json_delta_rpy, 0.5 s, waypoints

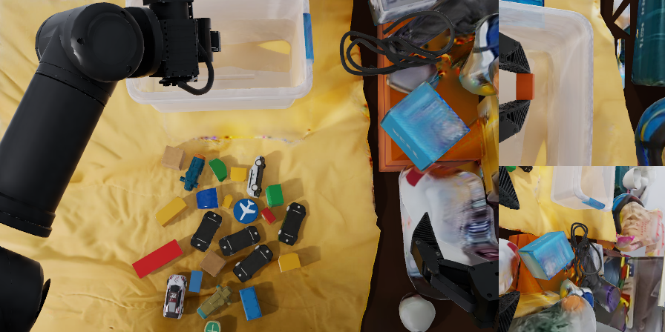R 272 -228 220, 81 11 -58, 14 -99 1, 95. L 526 117 113, 36 1 -93, 4 -100 1, 31. Camera 171 34 986, 19 0 -98, -2 -100 0

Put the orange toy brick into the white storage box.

{"left": {"position": {"x": 4.9, "y": -3.3, "z": -72.6}, "rotation": {"roll": 0.2, "pitch": 2.2, "yaw": 0.1}, "grip": 0.18}}
